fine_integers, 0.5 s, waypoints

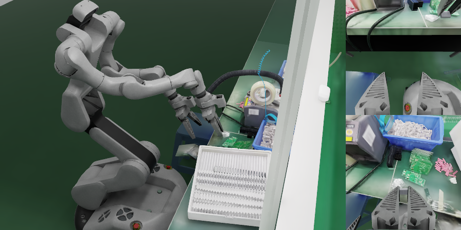R 472 144 31, 44 9 -89, 18 -98 -1, 29. L 310 270 -89, 58 0 -82, 0 -100 0, 119. Base. Camera 802 -1498 1270, -28 78 -56, 94 34 0
47214,14412,3054,-29988,-2661,-7059,2867,30969,27037,-8929,-29897,-41,-9507,11889,0,0,0

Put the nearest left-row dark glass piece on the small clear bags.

47200,14437,2279,-30025,-2731,-7147,2320,30957,27036,-8947,-29896,-40,-9499,11879,0,-1,1
